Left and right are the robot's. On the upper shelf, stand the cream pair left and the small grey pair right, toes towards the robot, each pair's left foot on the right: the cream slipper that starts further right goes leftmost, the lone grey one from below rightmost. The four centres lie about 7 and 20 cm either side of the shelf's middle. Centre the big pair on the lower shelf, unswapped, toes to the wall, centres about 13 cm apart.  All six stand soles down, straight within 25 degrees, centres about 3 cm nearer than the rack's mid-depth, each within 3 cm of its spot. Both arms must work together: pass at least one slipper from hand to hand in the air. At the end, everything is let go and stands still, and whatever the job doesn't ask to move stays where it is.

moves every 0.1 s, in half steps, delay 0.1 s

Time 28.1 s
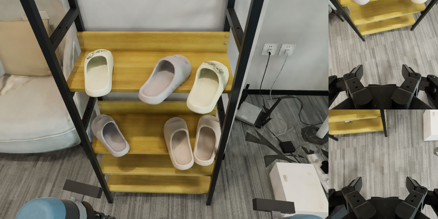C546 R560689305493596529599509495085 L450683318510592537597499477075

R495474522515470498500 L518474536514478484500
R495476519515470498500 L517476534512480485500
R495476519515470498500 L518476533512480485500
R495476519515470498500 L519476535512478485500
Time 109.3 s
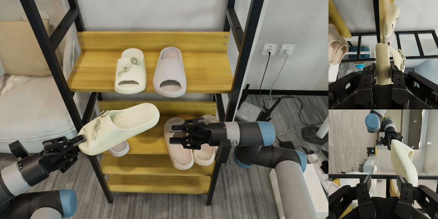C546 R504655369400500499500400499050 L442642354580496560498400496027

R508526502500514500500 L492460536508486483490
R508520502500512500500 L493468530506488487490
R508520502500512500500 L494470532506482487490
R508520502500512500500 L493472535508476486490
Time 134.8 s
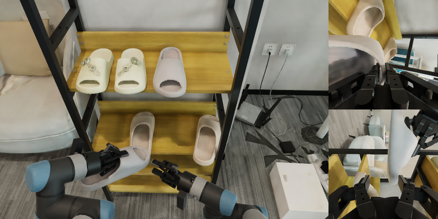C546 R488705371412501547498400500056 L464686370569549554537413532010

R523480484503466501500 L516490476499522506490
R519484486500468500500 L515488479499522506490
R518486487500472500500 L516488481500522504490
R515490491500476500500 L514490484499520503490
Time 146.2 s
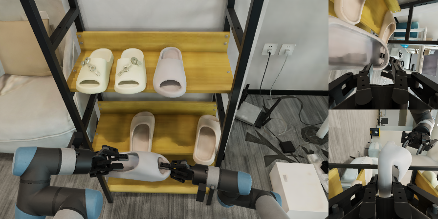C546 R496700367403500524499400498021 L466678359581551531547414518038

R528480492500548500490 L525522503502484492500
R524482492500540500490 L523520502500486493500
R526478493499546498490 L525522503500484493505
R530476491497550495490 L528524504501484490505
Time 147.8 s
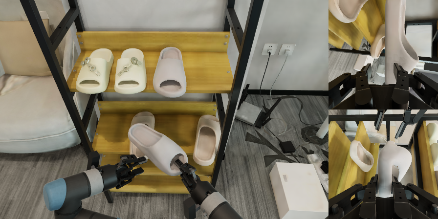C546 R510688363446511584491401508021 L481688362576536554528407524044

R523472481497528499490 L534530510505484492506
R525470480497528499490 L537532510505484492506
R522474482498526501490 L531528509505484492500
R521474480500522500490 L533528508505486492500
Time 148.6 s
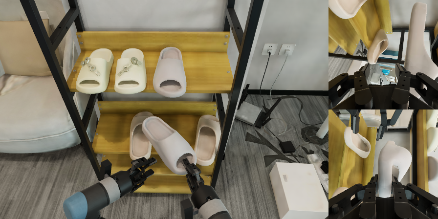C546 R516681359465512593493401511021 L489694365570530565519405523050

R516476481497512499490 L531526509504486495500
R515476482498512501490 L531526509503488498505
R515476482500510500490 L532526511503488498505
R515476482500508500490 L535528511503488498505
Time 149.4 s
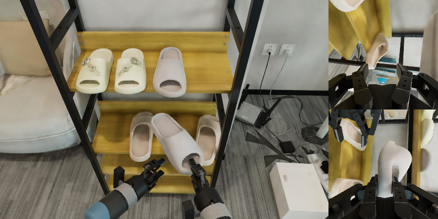C546 R521674355474513596494401512021 L498700368563525573514403521055

R518474480499508498490 L538530512505486497500
R518474480498508501490 L538528512505486497500
R519474481498508501490 L538528512505486497500
R521474480498508501490 L538526512505486497500
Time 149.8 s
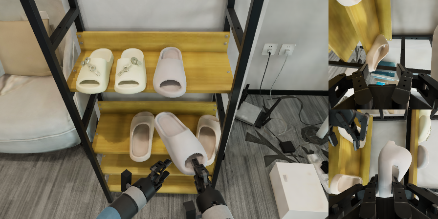C546 R523671352477513596494401512021 L502704370559523577512403520055

R521474480500508500490 L538526512503486498500
R519474481499506498490 L537526515503486498500
R518474480499506498490 L537526515503486498500
R518474480499506498490 L539526514504486500500
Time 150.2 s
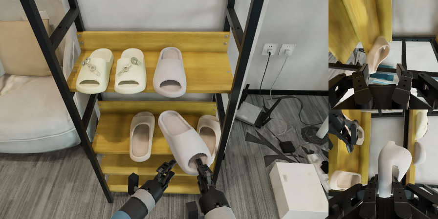C546 R525667350480514597494401513021 L507707371555521581510402519055

R518474480499506498490 L539524514506486499500
R518474480500506500490 L539524514506486499500
R519474481500506500490 L539524514505486497500
R519474481500506500490 L539526514505486497506
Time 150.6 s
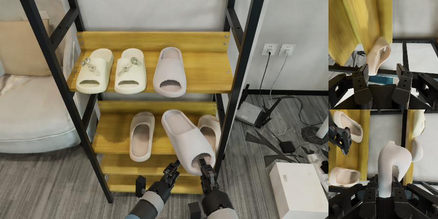C546 R527663348482514597494401513021 L512710373550519584508402517055

R519474481498506501490 L539526514503486498506
R519474481498506501490 L539526514504486500506
R519474481497506499490 L539526514504486500506
R519472481499506498490 L539526514504486500500
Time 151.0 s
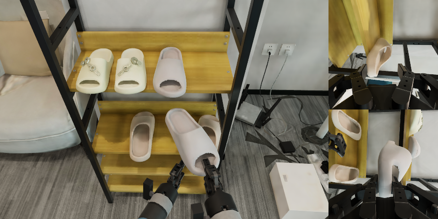C546 R529660346485514598495401513021 L517713374545517588507401516060

R517472482499506498490 L536526513504486500500
R517470482500506500490 L536526513506486499500
R517468485502508499490 L536524513506486499500
R517468485503508501490 L539524514506486499500
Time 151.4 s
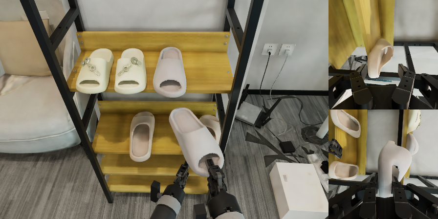C546 R532657344487515598495401514021 L521716376540515590506401514061

R516468488503508501490 L538524512503486498500
R516470488503508501490 L536524513503486498500
R514472489503508501490 L532522511503486498500
R513474490503506501490 L530520510504488500500
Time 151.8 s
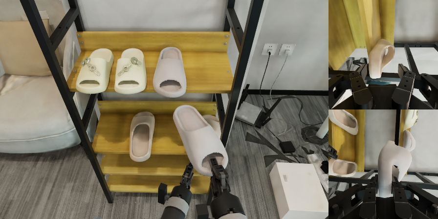C546 R533654342491514599496401513021 L526718378535513593504401513061

R511476491503506501490 L527518509503490501500
R510478494 L524518509503490501500
R510480494502506499490 L521516508503492501500
R509482495 L519516507502492499500
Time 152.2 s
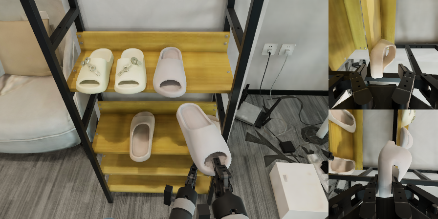C546 R535651341493513599496401513021 L530720379531512594504401511061

R509484495 L518514506502494499500
R506486494501504502490 L515512505502494499500
R504486495 L515510505
R504488495 L512510504503494501500
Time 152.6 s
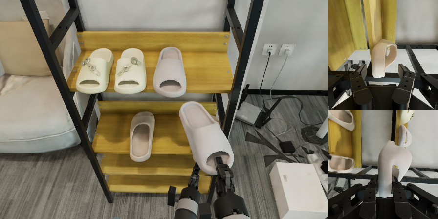C546 R536649340495513599496401512021 L532722380528511595503401511061

R504488495500502500490 L512508504
R505488497 L509508504
R505490497502502499490 L509508504
R503490498 L507508503500496500500
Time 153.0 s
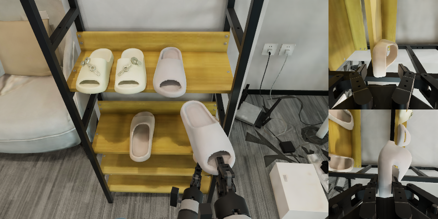C546 R536648340496513599497401512021 L533723380526510596503401510061

R503492498 L507506503
R503492498 L507506503
R503492498502502499490 L507506503500496500500
R503492498 L507506503
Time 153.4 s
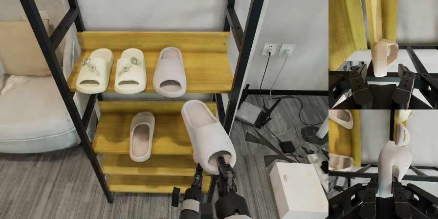C546 R537647339496512599497401512021 L534724381525510596503401510061

R503492498 L507506503
R503492498500502500490 L506506501
R501492497 L506506501502498499500
R501492497 L506506501
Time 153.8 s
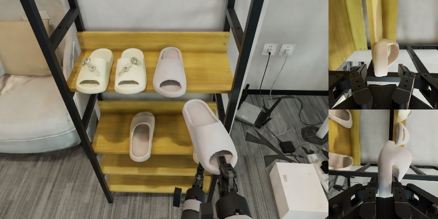C546 R537647339497512599497401512021 L535724381524510597503400510061

R501492497501502502490 L506506501503496501500
R501492497 L507506503
R501494497 L504506502
R499496498 L501504502
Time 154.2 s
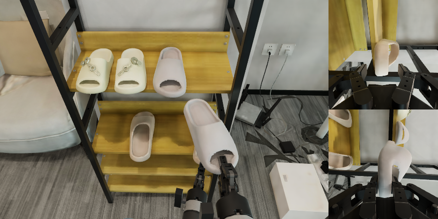C546 R538646339498512599497401512021 L536725381523509597502400509061

R499496498
hold
hold
hold
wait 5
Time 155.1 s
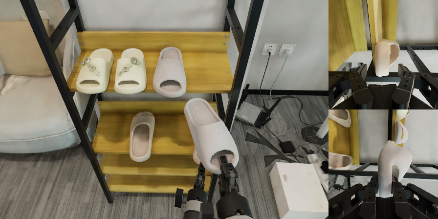C546 R538645339498511599498401511021 L536725381522509597503400508061

L503502512
L506504522
L509504534
L510506543500498500500
L508506544
L508506544
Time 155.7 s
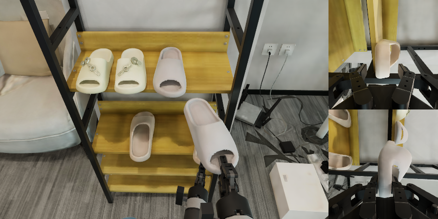C546 R538645339498511599498401511021 L537725384522509597503400508061

L509504541
L508504540
L509504537500498500500
L507504534
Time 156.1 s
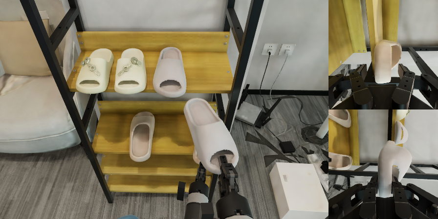C546 R538645339498511599498401511021 L538726389521509597502400508061

L506504532
L505504527
L505502523
L503502520500500500460
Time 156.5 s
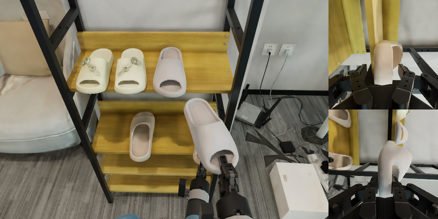C546 R538645339498511599498401511021 L539727393521509597502400508061

L502502515500500500460
L502502511500500500460
L500502507
L500500504498500501460
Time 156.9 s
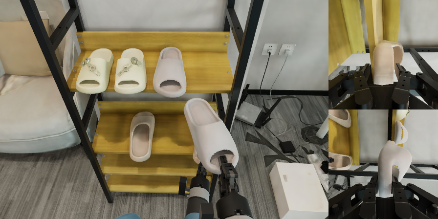C546 R538645339498511599498401511021 L539727395521508597502400508043

L499500503498500501464
L499500503500500500472
L498498501499500498472
L494486501499500498472
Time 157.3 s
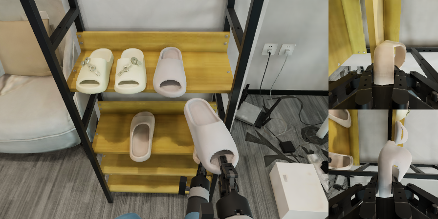C546 R538645339498511599498401511021 L539727395521509597503400509028

L488474500
L484464501
L483464499
L487472498
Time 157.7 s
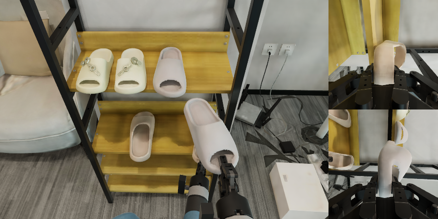C546 R538645339498511599498401511021 L539725395521510597502400509028

L492480498
L494488499
L496492498
L499494498
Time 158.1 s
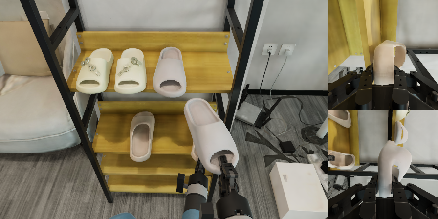C546 R538645339498511599498401511021 L537723395521510597502400509028

L499496498
hold
hold
hold
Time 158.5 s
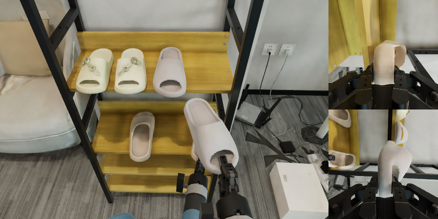C546 R538645339498511599498401511021 L537722395521510597502400509028

hold
R501492509506504501490 L490498499
R502482518511510503490 L480496498502500499490
R501472525519514505490 L470492497503500498490
R502466529522516505490 L465490496
R499466533519516505490 L463492497502502496490
R497468537514514503490 L463492497
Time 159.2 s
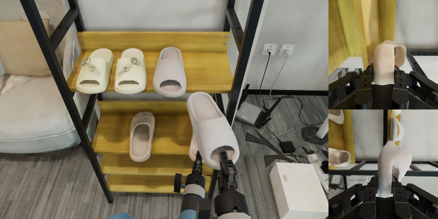C546 R538643341503505600499400505021 L534722395521509597502400508028

R496470540508514502490 L464494499
R495472541506512501490 L464496499497500499490
R494472544506512501490 L466496498
R495478534503510501490 L473496498
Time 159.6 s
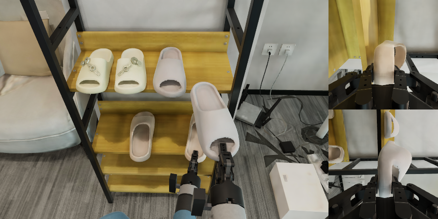C546 R538639346509501600500400501021 L530721395521508597501400508028

R495480534503508501490 L476498499
R493482535500508500490 L476498499
R493484537499508498490 L474500500
R491484543497508499490 L471498499497500499490
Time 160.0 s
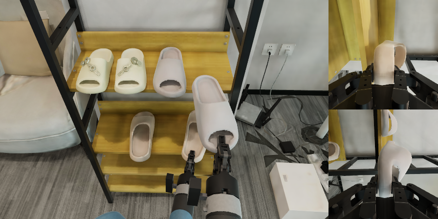C546 R537637350513500599500400500021 L527720394521509597501400509028

R491482546497508499490 L469498500
R492484540497508499490 L474498500
R492486540497508499490 L474500500497498499490
R490486541496506498490 L474500500
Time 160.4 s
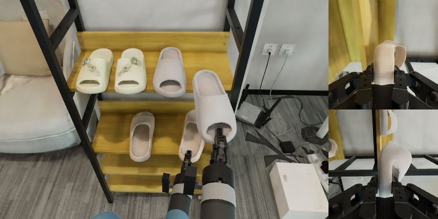C546 R536635355516501599500400501021 L523720394521510597500400510028

R490486544496506498490 L472500501498496501490
R491486546496506498490 L472500501
R489486547494506499490 L469500500
R490488541497506499490 L474500500
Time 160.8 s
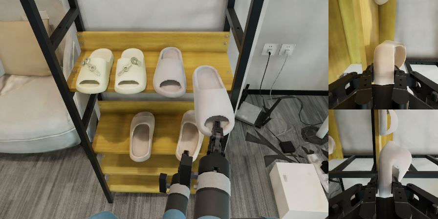C546 R535634360519503598499400503021 L520720394520510597500401511028

R490490541 L474500500500496500490
R491490543 L475500501
R492490545498504501490 L473500502500494500490
R493490546 L471500502
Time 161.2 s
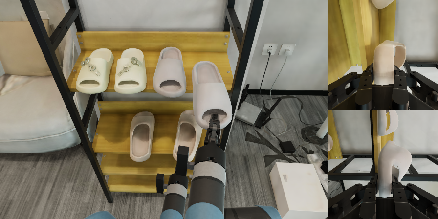C546 R534632365521504598499400504021 L517720394519511598501401511028

R493490549 L471500502
R494492544 L473500502502496499490
R494492544 L473502502500496500490
R497494544498502501490 L474502504500494500490
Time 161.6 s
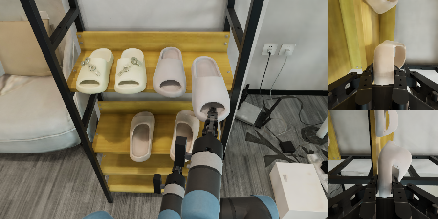C546 R534631371522505597499400505021 L514720394517511598500401511028

R498494546 L473502505500494500490
R497496549497502502490 L473502505500494500490
R497496549 L470502505500494500490
R499496543 L474502504500494500490
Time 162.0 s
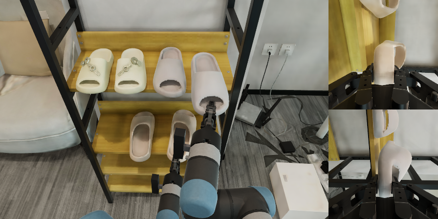C546 R533631376523505597500400506021 L511720394515511598500401511028

R499498543496502500490 L474502504500494500490
R500498545 L475502506498492501490
R501498547494502499490 L474502507498492501490
R502498548 L472504508498492501490
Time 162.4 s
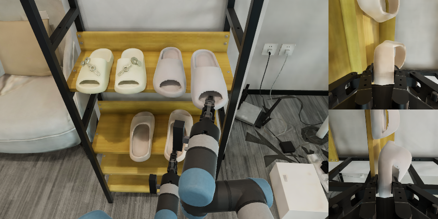C546 R533630381523507597500400507021 L508720395513511599500401511028

R500500549493502500490 L472504508497492499490
R501500544 L474504507497494499490
R501500544 L474504507497494499490
R502500546494500501490 L474504507497492499490
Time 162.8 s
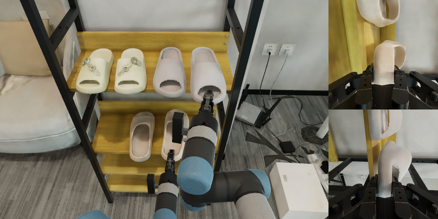C546 R533630387524509597500400510021 L505721396510511599500401512028

R503500547 L474504507498492501490
R504500549494500501490 L472504508498492501490
R505500551494500501490 L472504508498492501490
R504500545 L474504507498494501490
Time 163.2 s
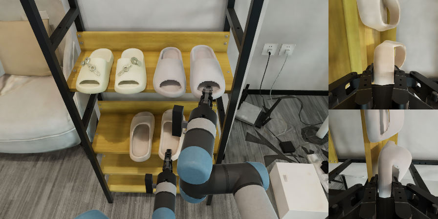C546 R533630392524512596500401512021 L503721396507512599499401512028

R504510537 L480514510
R506522532 L487524513
R506526525 L492528514
R506526517 L497530514
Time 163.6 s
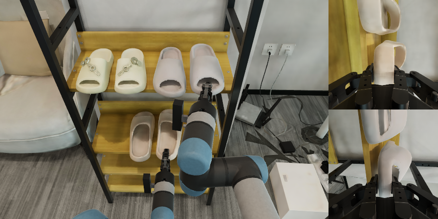C546 R534631397524513596500401514021 L500722397505513599499401513028

R507524515 L498530513
R505518509500502500530 L501522509498498501523
R504514507500502500530 L500518507498500501523
R503510505500502500530 L501512506500500500523
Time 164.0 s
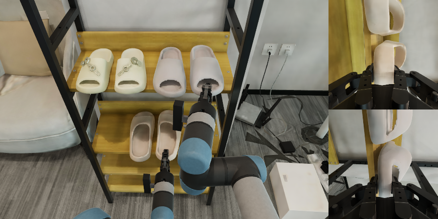C546 R534634398524513596501401514021 L500724398505513599499401513028

R502508503500500500530 L500510504500500500523
R501506502500500500529 L500508504500500500520
R501504502500500500513 L502508503500500500505
R501504502 L501506502
